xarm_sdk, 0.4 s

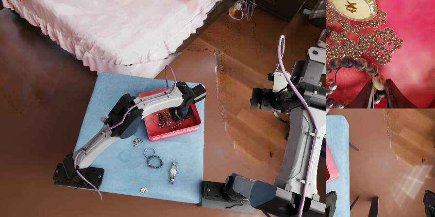R 278 -360 312, 47 -2 -88, -2 -100 1, 90. L 306 -85 28, 1 -2 -100, 40 -92 3, 12. Camera -104 -30 908, 46 3 -89, 11 -99 2
right.set_servo_cartesian([277.7, -360.2, 311.5, 179.4, -28.1, -0.9])
right.set_gripper_position(850)
left.set_servo_cartesian([306.1, -85.3, 27.9, 178.5, -0.1, 23.7])
left.set_gripper_position(116)

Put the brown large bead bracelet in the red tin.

right.set_servo_cartesian([277.6, -360.1, 311.5, 179.4, -28.1, -0.9])
left.set_servo_cartesian([304.7, -85.0, 26.9, 178.9, -0.2, 23.9])
left.set_gripper_position(76)
